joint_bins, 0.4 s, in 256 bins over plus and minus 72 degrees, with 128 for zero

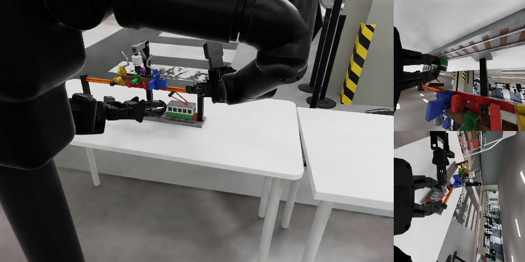R joints -13 -83 53 -108 -64 -15 6, 498 -278 194, 77 55 -34, 58 -81 0, 28. L joints -25 6 -65 -66 125 -19 -3, 566 -126 65, 81 -52 -26, 22 -14 96, 0. Camera -420 -484 559, 84 19 -50, 22 -98 1

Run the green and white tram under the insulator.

128 128 128 128 128 128 128 89 129 131 127 124 128 127 129 0
